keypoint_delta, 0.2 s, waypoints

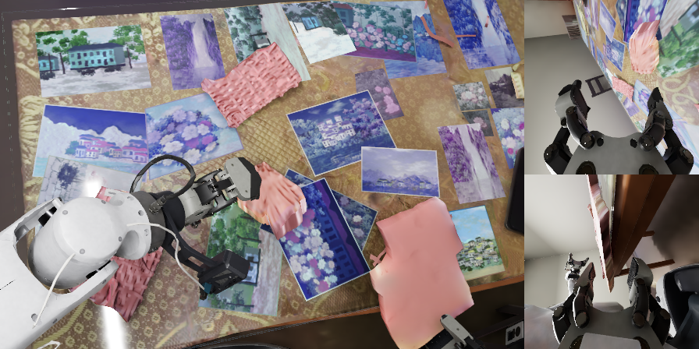R 462 846 21, -52 25 81, 13 97 -22, 60. L 81 703 200, 76 51 41, -45 86 -24, 103. Camera 853, 17 94 31, 98 -18 0

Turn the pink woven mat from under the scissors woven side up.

R496499507500494501501503500 L500500500498504498502497500
